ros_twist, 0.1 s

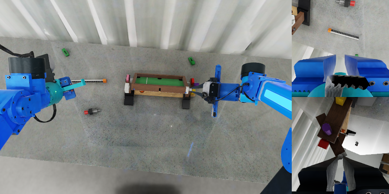R 418 -160 152, 24 86 -46, -92 5 -39, 10. L 369 248 234, 54 0 -84, -26 95 -16, 16. Camera 138 -2 750, 38 2 -92, 4 -100 0

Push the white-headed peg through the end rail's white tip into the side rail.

right_twist: {linear: {x: 0.000, y: 0.000, z: 0.000}, angular: {x: 0.00, y: 0.00, z: 0.00}}
right_gripper: {position: 0.000}
left_twist: {linear: {x: 0.000, y: 0.000, z: 0.000}, angular: {x: 0.00, y: 0.00, z: 0.00}}
left_gripper: {position: 0.016}
